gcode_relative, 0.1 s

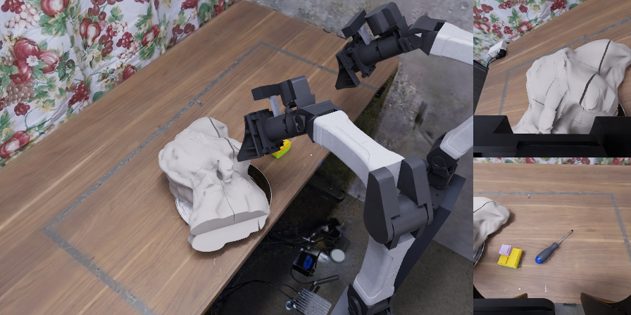R 328 -246 222, 72 2 -69, 3 -100 0, 74. L 405 128 195, 77 25 -59, -7 -88 -46, 34. Camera 42 702 974, 37 -54 -76, -82 -57 1

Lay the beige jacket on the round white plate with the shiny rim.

T2 G91 G1 X0.5 Y0.1 Z0.1 A-0.2 B-0.2 C-0.1 S34.6
